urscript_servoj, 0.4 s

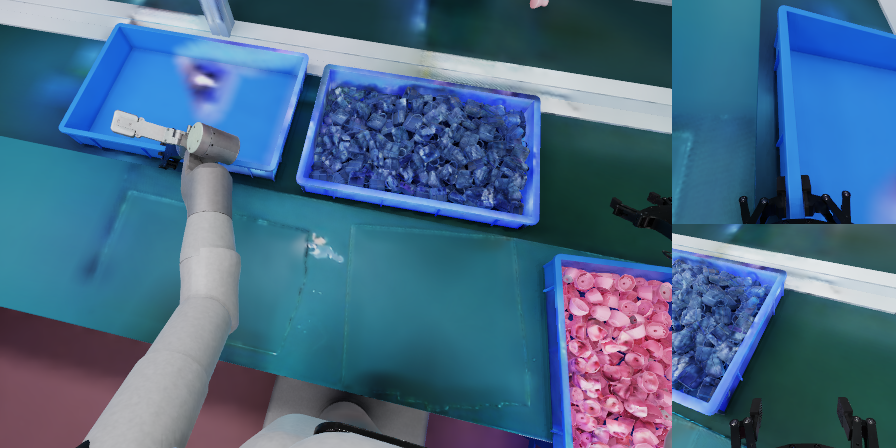R joints 19 39 9 -74 6 39 52, 557 -444 169, 74 30 -60, 36 -93 -2, 70. L joints -41 9 -20 -42 -38 -4 60, 546 551 44, 20 74 -64, 96 0 30, 15. Camera 139 53 860, 35 7 -93, 20 -98 0
servoj([0.3264, 0.6732, 0.1653, -1.2958, 0.1083, 0.6773, 0.9060]) # right
rq_move(0) # right
servoj([-0.7222, 0.1506, -0.3554, -0.7340, -0.6622, -0.0652, 1.0445]) # left
rq_move(201) # left

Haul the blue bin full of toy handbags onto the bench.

servoj([-0.7181, 0.1488, -0.3594, -0.7494, -0.6659, -0.0642, 1.0363]) # left
rq_move(111) # left
